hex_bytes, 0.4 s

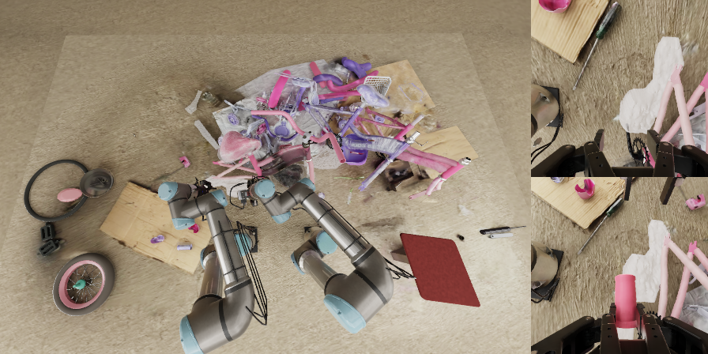R -66 1015 165, -26 96 8, -20 -14 97, 28. L -253 1012 160, 38 92 10, -19 -2 98, 60. Camera 1248, 2 97 25, 100 -2 0

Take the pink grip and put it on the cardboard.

800800800800800800FFE4CC6FE86283273A7CD506
